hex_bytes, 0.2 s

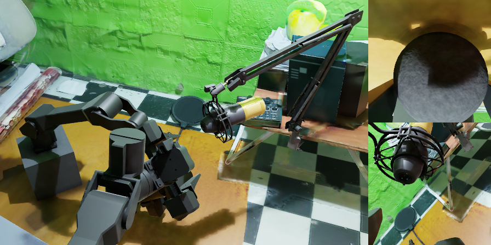R 2 548 540, 58 31 75, 47 63 -62, 85. L -177 881 706, -67 67 33, -43 1 -90, 60. Camera 927, 0 64 76, 100 0 0

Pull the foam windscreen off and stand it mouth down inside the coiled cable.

8008008008008008000008008008008008008005ED
